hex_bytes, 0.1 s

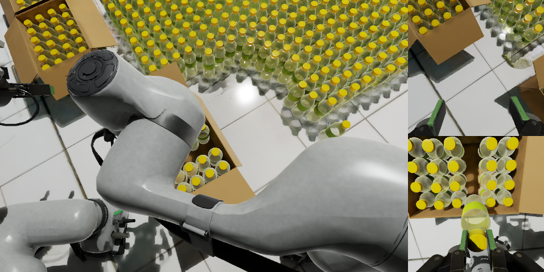R -142 562 139, 0 100 -2, 48 -2 -88, 30. L -488 527 295, 0 88 48, 100 0 0, 91. Camera 929, -4 96 28, 100 4 0

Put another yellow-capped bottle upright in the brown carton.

7E88038198038007EDFFF800800800800800800000
